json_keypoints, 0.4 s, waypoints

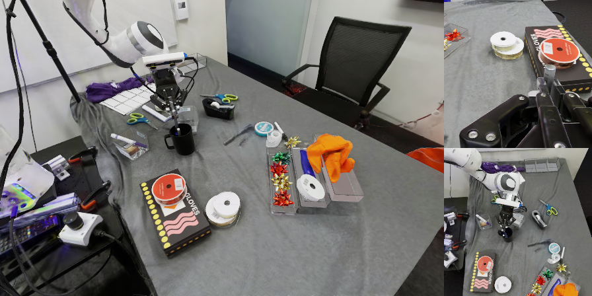R 481 -107 189, -27 -85 -45, -96 29 3, 10. Camera 261 -728 607, 40 62 -68, 81 -59 -6
{"arm": {"points": [513.2, -5.3, 243.4, 495.4, -111.8, 188.9, 466.3, -103.1, 189.8]}}

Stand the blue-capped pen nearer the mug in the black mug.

{"arm": {"points": [529.3, -4.7, 207.9, 511.9, -111.1, 154.0, 489.5, -105.0, 154.2]}}
